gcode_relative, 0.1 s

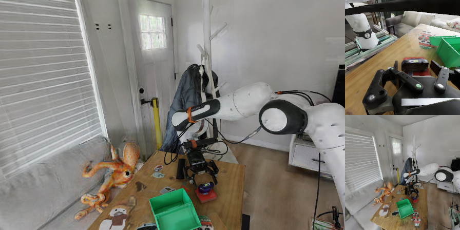R 478 -18 34, -65 62 -45, 69 72 0, 87. Camera 250 569 597, 50 -79 -36, -86 -51 -6

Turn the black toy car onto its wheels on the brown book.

G91 G1 X0.7 Y-0.4 Z1.0 A-1.9 B-1.9 C0.0 S86.3
